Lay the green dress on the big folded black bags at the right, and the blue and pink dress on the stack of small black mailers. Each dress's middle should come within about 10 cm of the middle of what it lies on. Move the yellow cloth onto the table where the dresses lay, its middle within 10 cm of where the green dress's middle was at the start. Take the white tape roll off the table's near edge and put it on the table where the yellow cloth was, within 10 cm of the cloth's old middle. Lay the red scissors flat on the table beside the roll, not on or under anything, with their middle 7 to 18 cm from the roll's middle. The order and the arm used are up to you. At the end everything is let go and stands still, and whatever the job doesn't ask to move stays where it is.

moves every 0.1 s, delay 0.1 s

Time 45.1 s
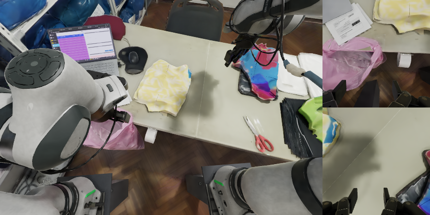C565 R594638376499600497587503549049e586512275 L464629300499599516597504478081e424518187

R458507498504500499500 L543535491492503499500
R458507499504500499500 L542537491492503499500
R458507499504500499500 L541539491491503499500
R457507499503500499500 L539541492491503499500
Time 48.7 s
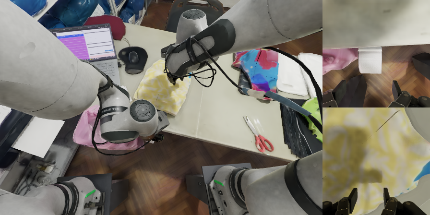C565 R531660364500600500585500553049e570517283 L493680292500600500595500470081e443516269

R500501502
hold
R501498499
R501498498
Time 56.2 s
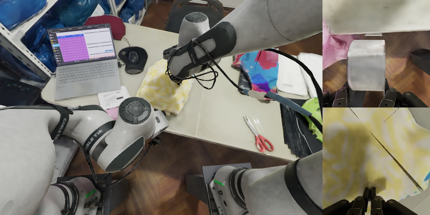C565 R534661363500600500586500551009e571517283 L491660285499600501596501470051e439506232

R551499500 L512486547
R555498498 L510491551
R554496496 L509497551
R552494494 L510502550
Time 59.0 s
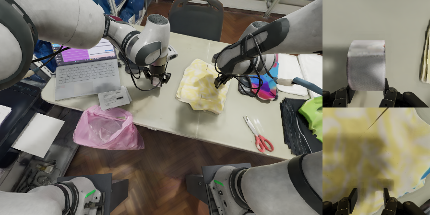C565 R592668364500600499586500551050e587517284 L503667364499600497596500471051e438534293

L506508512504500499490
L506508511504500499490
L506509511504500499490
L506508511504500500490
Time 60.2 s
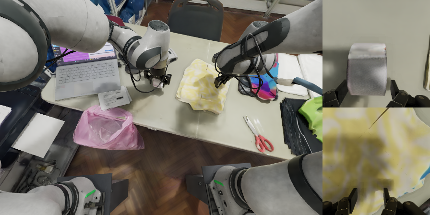C565 R592668365500600500586500551050e587517284 L504672366500600499595500470078e439537295

L501497502
L500497500
L499498499
L498499498
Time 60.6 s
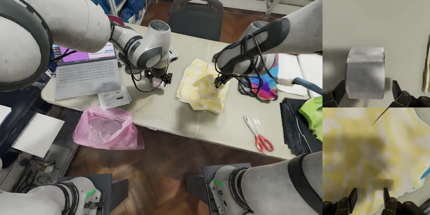C565 R592668364500600500586500551050e587517284 L505672367500600500596500471081e440538295

L498499498
L498499498
L498499498
L498499498
L498499498
L498499498
L498499498
L498499498
L498499498
L498499498
L498499498
L498499498
L499498498
L499498499
L499498499
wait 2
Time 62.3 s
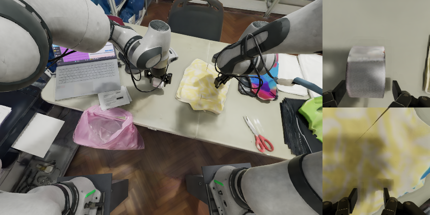C565 R592668364500600500586500551050e587516284 L505672367500600500596500470081e439537295

hold
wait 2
R502478496 L500478498
R505455492 L500455496
R510452485500501500518 L496443493
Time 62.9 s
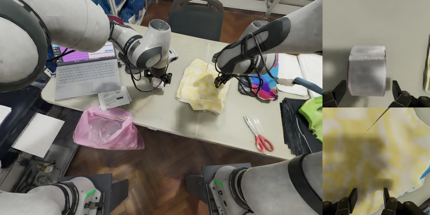C565 R592666364500600500586500551050e587516282 L504670367499600500596501471081e439536294

R514458478500502500518 L492439489
R517470472500502500515 L488444486
R522486465500502500505 L478456484
R526495460499503500500 L471467482
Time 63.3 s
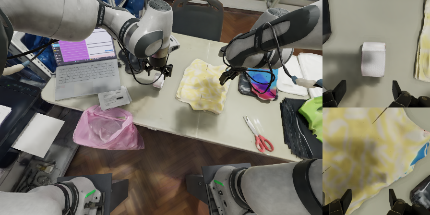C565 R595654360500600500587500549068e586510271 L502653366498600501596502472081e437527286

R529500458 L464477481498502498500
R530501458500503499500 L461482481498502498500
R530500460501503499500 L460484481499502498500
R529500461502503499500 L461484481500502498500
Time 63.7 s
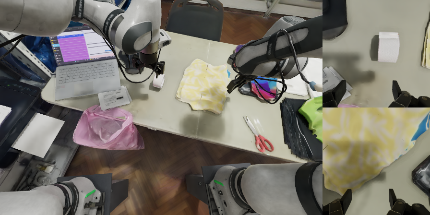C565 R602654347499600497589502546068e587508264 L491645362498600500596502473081e433519278

R530499462503502499500 L462484482500503498500
R531499462503502499500 L463483483501503497500
R531499462503502498500 L464483485501503497500
R531499463503502498500 L464483486502503497500
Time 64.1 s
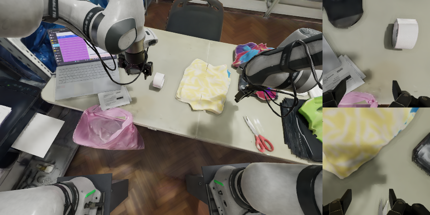C565 R610655335498600497590503543068e588506256 L478641357497600498596503473081e430514269

R531499463503502498500 L464483486502503497500
R532499463503502498500 L464483487502503497500
R532499463503502498500 L463483487503503497500
R533499463503502497500 L463483488503502497500
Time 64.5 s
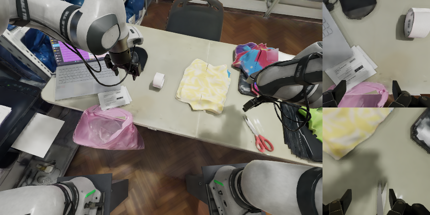C565 R617656323498600497592503540068e588505249 L466637352498600498596502473081e429509259

R532498464503501497500 L462484488503502498500
R532498464503501497500 L461484488503503498500
R532498464503502498500 L461484488502503498500
R532498464503502498500 L461483488502503498500
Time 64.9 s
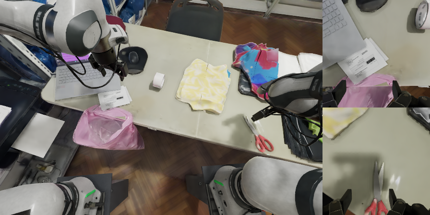C565 R625657311498600497593503538068e588505243 L454632348498600499596502473081e429507249

R532501464503502497500 L474487492501503498500
R532505465503502497500 L487491495501503498500
R524504476503501497500 L498495498500503498500
R521511482503501498500 L503498500500503498500
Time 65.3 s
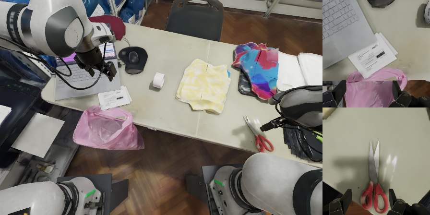C565 R633658299498600497594503535068e588505238 L445629346498600500596502473081e430505242

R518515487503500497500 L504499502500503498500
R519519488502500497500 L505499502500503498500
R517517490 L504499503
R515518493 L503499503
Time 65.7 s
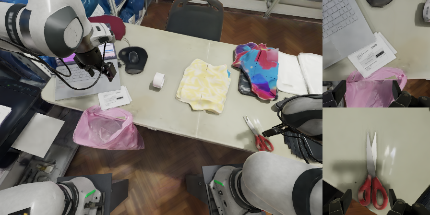C565 R635661294498600500594502533068e589505238 L445629345499600500596501471081e430505241

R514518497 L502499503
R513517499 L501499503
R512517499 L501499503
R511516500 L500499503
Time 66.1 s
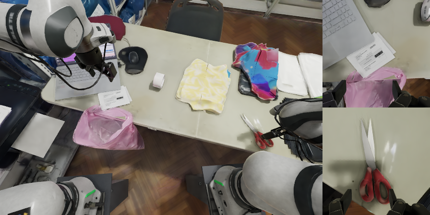C565 R636665293499600500594501534068e593505243 L446629345500600500595500470081e430505241

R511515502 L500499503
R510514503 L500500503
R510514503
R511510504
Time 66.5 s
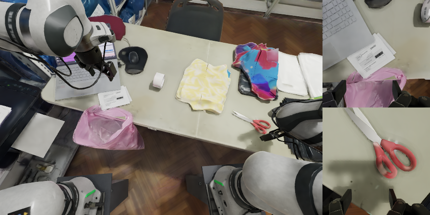C565 R636668292499600500594501534068e595506248 L446628346500600500596500470081e430505241

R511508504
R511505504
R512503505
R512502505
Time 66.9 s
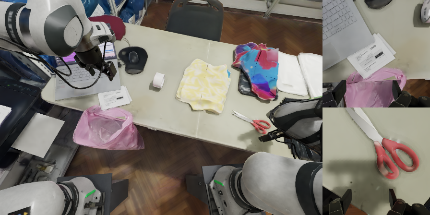C565 R636670291498600499594502534068e597506251 L446628346500600500595500470081e430505241

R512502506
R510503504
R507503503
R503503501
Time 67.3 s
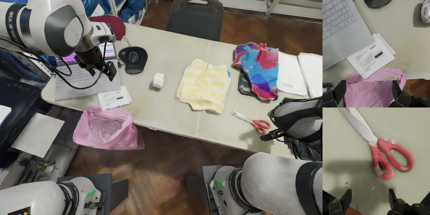C565 R639670293500600500594500534068e597506252 L446629346500600500595500470081e430505242

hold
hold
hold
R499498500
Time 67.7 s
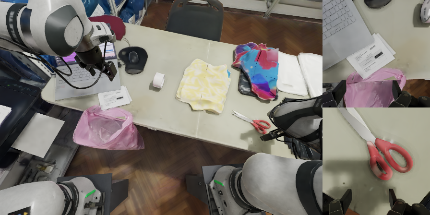C565 R639671293501600499594500534068e598507254 L446629346500600500595500470081e430505242

R499498500
R499498500
R499498500
R499498500
R499498500
R499498500
R499495508500492500500
R498493516500484500500
R497492522500478501500
R496493526499474501500
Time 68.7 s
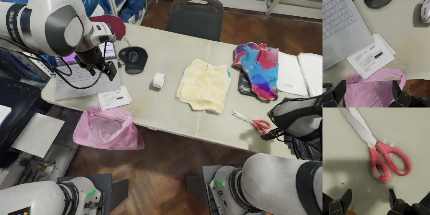C565 R640670295501600501591499542068e598507254 L446629346500600500595500470081e430505242

R495496527498473501500
R494498527498473501500
R495501525497474502500
R495505521497477502500
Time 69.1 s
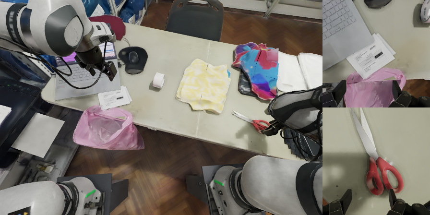C565 R639668303502600502577497564068e597507255 L446629346500600500595500470081e430505242

R497507517496480501500
R498508510496487501500
R498509508496489501500
R498510507496490502500
